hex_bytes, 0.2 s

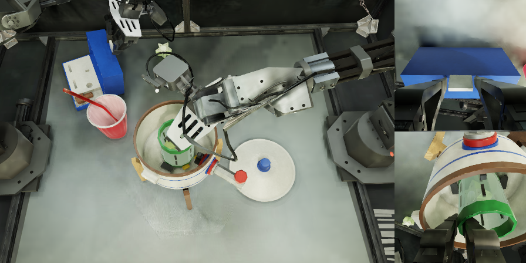R -27 569 297, -36 89 29, -63 -1 -77, 4. L -237 668 597, -38 91 -17, 41 0 -91, 36. Camera 778, 0 90 44, 100 0 0

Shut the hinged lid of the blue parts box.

800800800800800800FFF8008008008008008006F5
